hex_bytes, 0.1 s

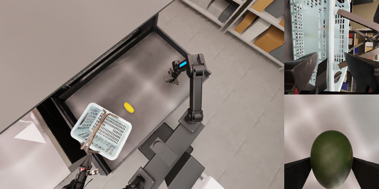R 293 1004 390, 0 100 -1, 31 -1 -95, 62. L -381 873 -260, 16 33 93, 16 -94 31, 54. Camera 1079, 0 97 23, 100 0 0

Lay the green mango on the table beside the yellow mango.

7E68067DE7FF7FF81E71C8008008008008008005E6
